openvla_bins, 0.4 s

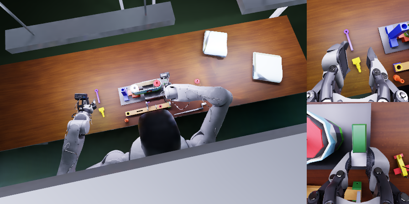R 105 -124 1388, -10 -26 96, 98 -21 5, 25. L -412 -9 1168, 0 -61 79, 100 0 0, 29. Camera 1425, -1 -23 -97

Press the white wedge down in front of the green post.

128 128 133 129 128 128 21 128 128 128 128 128 128 63
